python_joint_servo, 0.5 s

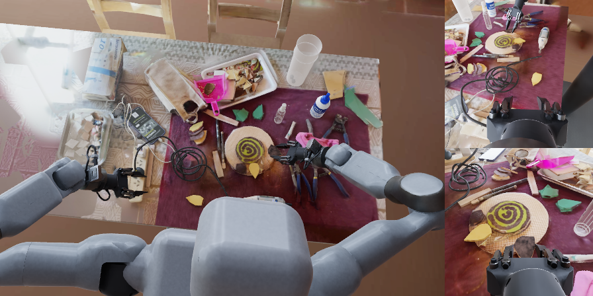R joints 25 35 -108 85 66 8 -23, 475 -181 15, 24 63 -74, 93 -36 -1, 47. L joints 45 18 26 -120 -44 -6 35, 259 279 169, 17 -62 -76, -97 -26 0, 55. Camera 21 7 1380, 31 2 -95, 10 -99 2
right.servo_j([0.429, 0.605, -1.886, 1.485, 1.148, 0.148, -0.407])
right.gripper.move(0.047)
left.servo_j([0.789, 0.318, 0.453, -2.096, -0.775, -0.100, 0.615])
left.gripper.move(0.055)

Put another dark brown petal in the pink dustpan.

right.servo_j([0.526, 0.554, -1.878, 1.568, 1.144, 0.063, -0.434])
right.gripper.move(0.003)
left.gripper.move(0.056)
